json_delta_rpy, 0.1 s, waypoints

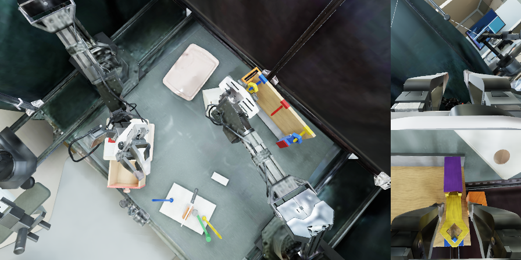R 287 19 131, 64 -4 -77, 9 100 3, 34. L -140 57 319, -35 -88 31, -73 5 -68, 24. Camera -29 -15 885, 11 10 -99, 69 -72 0

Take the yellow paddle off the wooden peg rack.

{"right": {"position": {"x": 0.7, "y": -1.3, "z": -6.1}, "rotation": {"roll": -0.3, "pitch": 0.2, "yaw": -0.1}, "grip": 0.54}, "left": {"position": {"x": -0.1, "y": 0.2, "z": 0.8}, "rotation": {"roll": 0.1, "pitch": 0.2, "yaw": -0.3}, "grip": 0.40}}
